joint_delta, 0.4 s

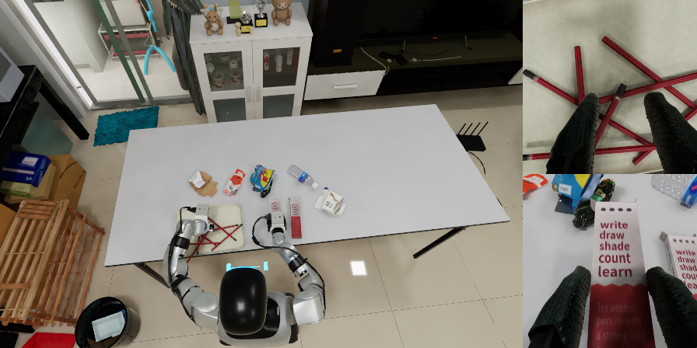R joints -27 -13 27 9 40 27 -36, 405 -89 64, 90 1 -43, 3 -100 3, 42. L joints -64 57 -43 24 -103 73 40, 363 207 75, 40 0 -92, -8 -100 -3, 34. Camera -101 -13 1185, 54 -2 -84, -3 -100 0

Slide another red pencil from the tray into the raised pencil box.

R471542474641498488545458 L428424422677604537469501
